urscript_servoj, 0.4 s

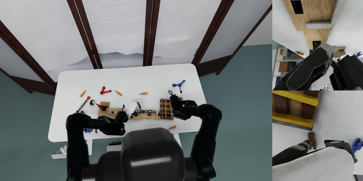R joints 81 -25 -36 74 -78 -2 -40, 506 -312 40, 4 -25 -97, 99 14 0, 26, tips -18 140 185, -14 181 189, -25 143 149, -46 148 144, -68 151 138. L joints -77 9 18 -93 58 36 43, 394 -43 78, -6 -76 -64, 99 -10 3, 25, tips 44 119 189, 45 184 194, 49 130 149, 69 135 140, 89 138 130. Camera -7 12 1143, 47 -3 -88, -7 -100 0
servoj([1.4064, -0.4282, -0.6273, 1.2926, -1.3636, -0.0395, -0.6942]) # right
rq_move(186) # right
set_thumb([-0.018, 0.140, 0.185]) # right
set_index([-0.014, 0.181, 0.189]) # right
set_middle([-0.025, 0.143, 0.149]) # right
set_ring([-0.046, 0.148, 0.144]) # right
set_little([-0.068, 0.151, 0.138]) # right
servoj([-1.3485, 0.1626, 0.3110, -1.6189, 1.0081, 0.6331, 0.7506]) # left
rq_move(189) # left
set_thumb([0.044, 0.119, 0.189]) # left
set_index([0.045, 0.184, 0.194]) # left
set_middle([0.049, 0.130, 0.149]) # left
set_ring([0.069, 0.135, 0.140]) # left
set_little([0.089, 0.138, 0.130]) # left

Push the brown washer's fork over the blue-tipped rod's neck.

servoj([1.3845, -0.4224, -0.6958, 1.2997, -1.3413, -0.1196, -0.7111]) # right
rq_move(167) # right
set_thumb([-0.018, 0.141, 0.185]) # right
rq_move(173) # left
set_thumb([0.044, 0.120, 0.189]) # left
